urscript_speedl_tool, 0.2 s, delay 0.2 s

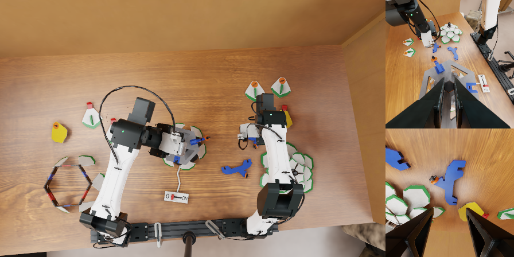R 295 1035 107, 27 96 -9, -1 10 100, 58. L -30 861 51, 73 66 -17, -24 2 -97, 16. Camera 1115, 1 99 12, 100 -1 0

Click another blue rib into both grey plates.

speedl(in_tool([-0.002, 0.007, 0.001, 0.00, 0.00, 0.00]), a=5) # right
rq_move(101) # right
speedl(in_tool([0.000, 0.000, 0.000, -0.01, -0.01, -0.01]), a=5) # left
rq_move(255) # left
